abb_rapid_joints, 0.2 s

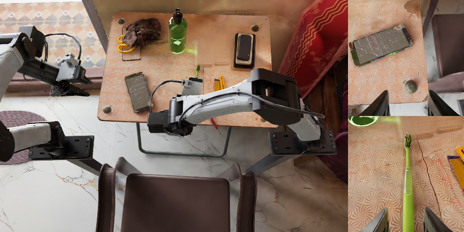R joints 86 127 88 -61 52 103, 159 -35 49, 78 -17 -61, -22 -98 0, 34. L joints 0 67 48 -78 44 99, 147 285 152, -7 -70 -71, -100 9 0, 37. Camera -219 15 886, 34 1 -94, -2 -100 -2
T_ROB_R: MoveAbsJ [85.8,127.3,88.1,-61.2,51.8,103.4], vmax, fine, tool0;
T_ROB_R: g_MoveTo 34.5;
T_ROB_L: MoveAbsJ [0.5,66.6,48.3,-77.8,44.3,98.6], vmax, fine, tool0;
T_ROB_L: g_MoveTo 36.6;

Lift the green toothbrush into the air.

T_ROB_R: MoveAbsJ [85.8,127.4,87.6,-60.7,50.9,103.0], vmax, fine, tool0;
T_ROB_R: g_MoveTo 34.6;
T_ROB_L: g_MoveTo 35.6;
